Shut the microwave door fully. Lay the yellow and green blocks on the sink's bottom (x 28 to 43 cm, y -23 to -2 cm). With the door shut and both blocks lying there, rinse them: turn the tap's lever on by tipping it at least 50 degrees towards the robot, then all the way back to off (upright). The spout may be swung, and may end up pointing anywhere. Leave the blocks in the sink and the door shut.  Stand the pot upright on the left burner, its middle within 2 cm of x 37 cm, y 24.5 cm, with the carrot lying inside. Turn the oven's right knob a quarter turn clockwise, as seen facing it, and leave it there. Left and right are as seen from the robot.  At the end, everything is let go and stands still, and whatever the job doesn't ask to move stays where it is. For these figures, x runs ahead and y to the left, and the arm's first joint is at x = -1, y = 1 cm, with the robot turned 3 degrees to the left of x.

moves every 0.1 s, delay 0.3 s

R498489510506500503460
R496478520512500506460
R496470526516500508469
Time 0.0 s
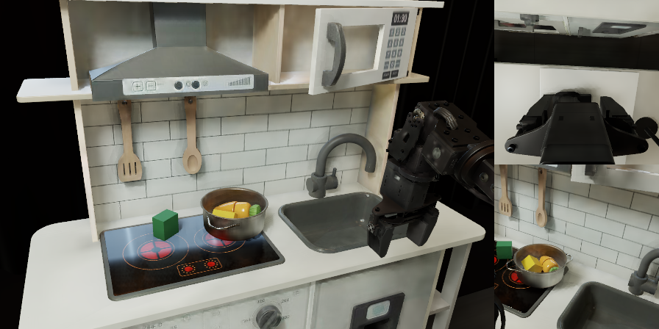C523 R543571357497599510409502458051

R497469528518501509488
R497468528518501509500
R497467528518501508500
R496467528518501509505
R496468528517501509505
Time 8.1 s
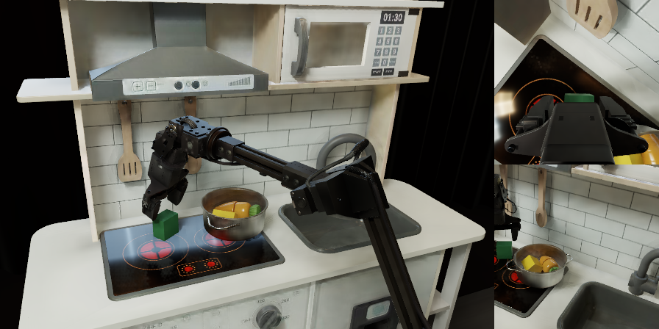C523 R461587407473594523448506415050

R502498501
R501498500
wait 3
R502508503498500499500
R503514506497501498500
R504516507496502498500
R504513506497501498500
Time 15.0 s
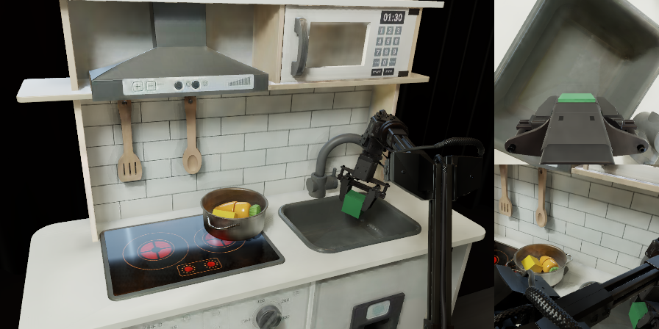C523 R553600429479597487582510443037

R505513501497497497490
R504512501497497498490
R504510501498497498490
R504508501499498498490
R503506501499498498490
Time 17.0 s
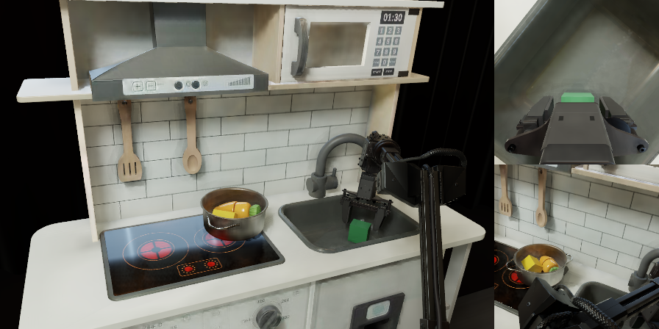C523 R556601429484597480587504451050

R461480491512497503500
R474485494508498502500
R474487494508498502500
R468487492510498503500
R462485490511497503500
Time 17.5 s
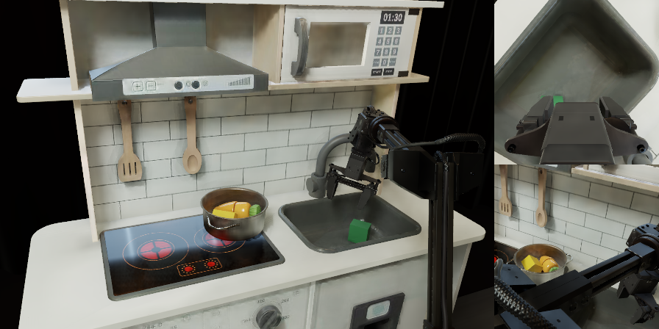C523 R543591427481598499589516457050

R472488493507498502500
R473488493507497502500
R468488492510498502500
R463484489511497502500
R460484488511495502500
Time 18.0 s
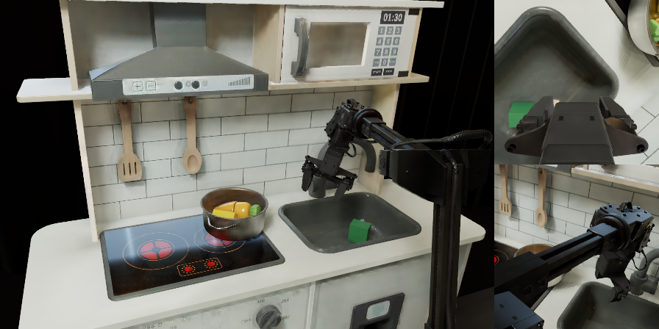C523 R532587425479597511589523462050

R461485489511496502500
R462485489511496502500
R475490491507497502500
R475491491506497502500
R468490491508498502500
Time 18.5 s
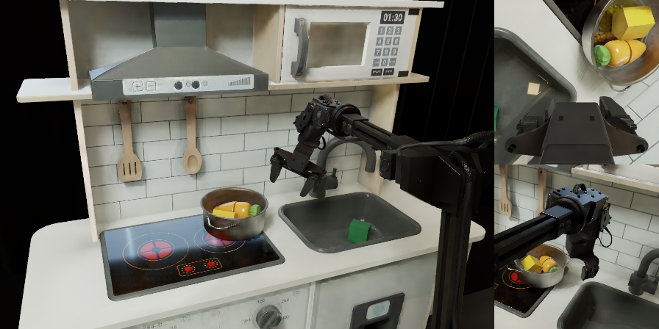C523 R514580421475593528590533471050

R462488489510496501500
R474492490506496501500
R478500492500497500500
R478504494497498498500
R477505493496497497500
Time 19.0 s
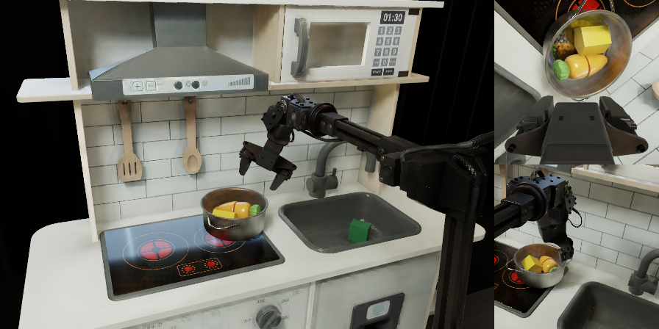C523 R500577418473589537591537480050

R479507493496497497500
R488504496
R492505496496499499500
R494507496494500498500
R494508496494500498500
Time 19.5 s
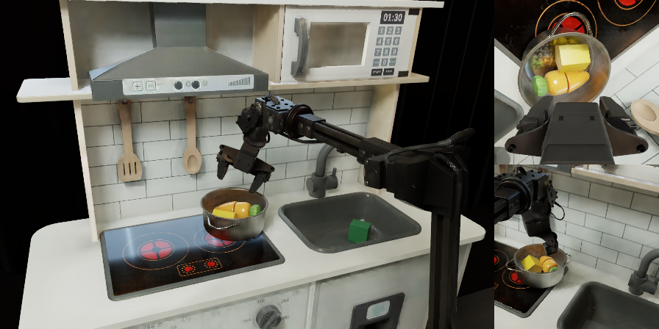C523 R493579416474590534593533482050

R493508496494499498500
R494507496494500499500
R494507496494500499500
R494506496494499499500
R495503496497499499500
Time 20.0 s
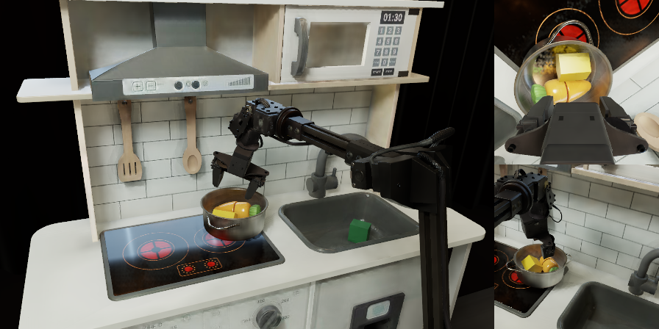C523 R492582416479594526594527480050

R496502497
R497499497
R498499497
R498499497
R498499497
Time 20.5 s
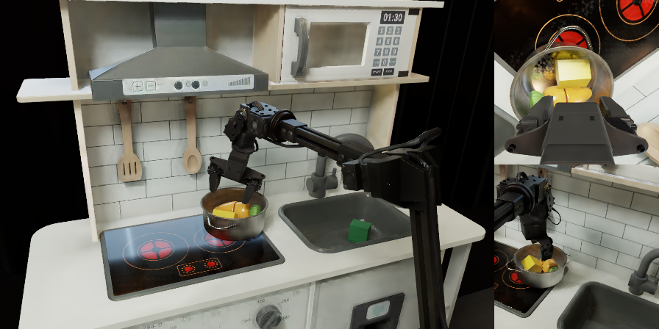C523 R491584416480595522595525479050

R498499498
R499499498
hold
hold
hold
R502507500493501498500
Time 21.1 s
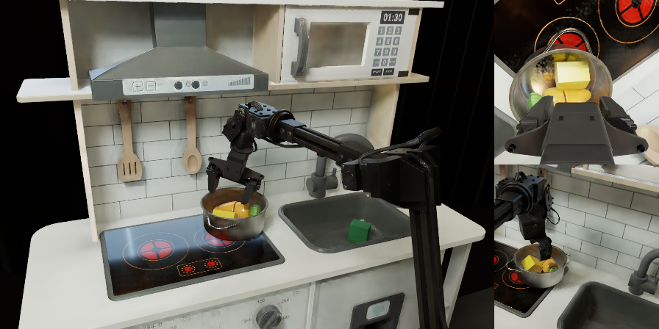C523 R490584415480596520595524479050

R504513502487502496500
R503511504491502497500
R501513502492501497500
R501511501491501497500
R501512501491501497500
R501509502494501498500
R501507502495501498500
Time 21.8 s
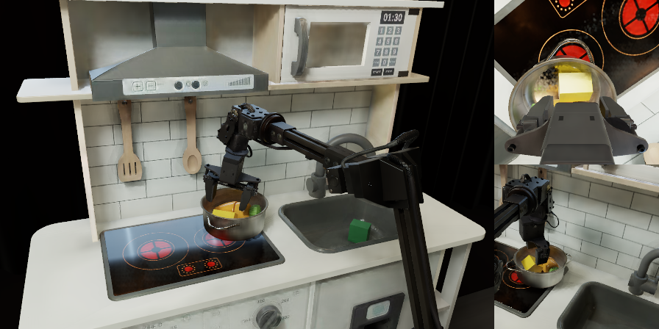C523 R489588413486599504596514477050

R502507501494501498500
R501510501493501498500
R501510502492501498500
R501508502494501498500
R502505503
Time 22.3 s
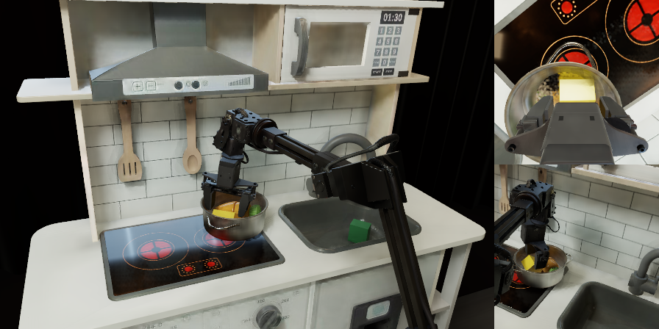C523 R489592413491599493597507475050

R502502502
R502501502
R502501502
R502501502
R502501501
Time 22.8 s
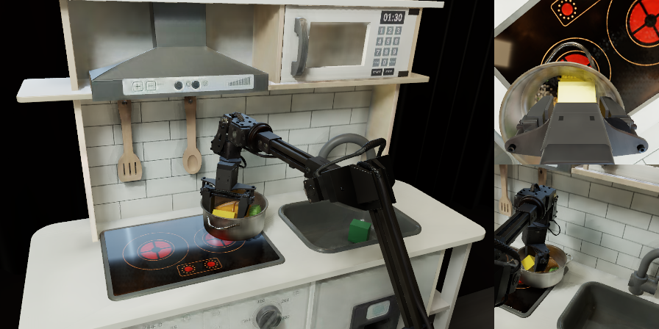C523 R489593413492599490597505475050

R502501501
R502500501
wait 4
R499500500500500500460
R499500500500500500460
R500500500500500500460
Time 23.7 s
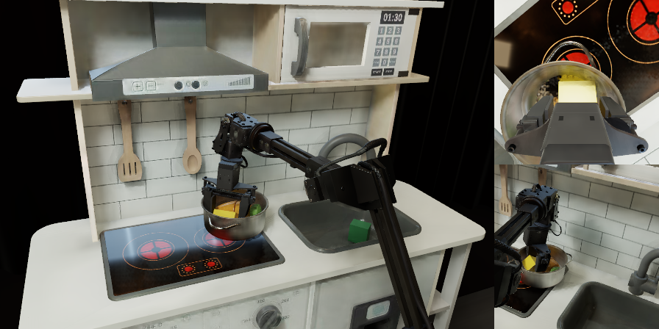C523 R489593413492599489596505474045

R500500500500500500460
R499500500500500500460
R498493499508498503490
R497487498516497505490
R497480497519498506490
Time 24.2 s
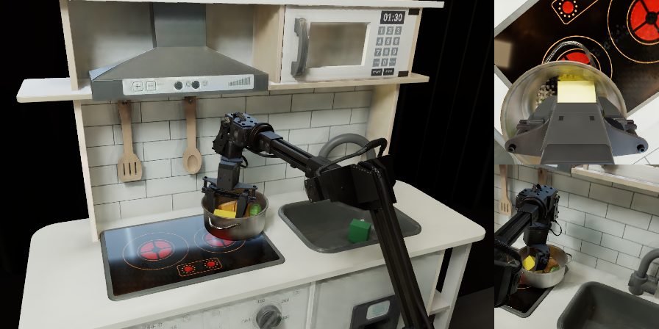C523 R489593413492599489596505474040

R498476498519499507490
R497474498519499508490
R498473498519499507490
R500470499519499507490
R502468499519499508490
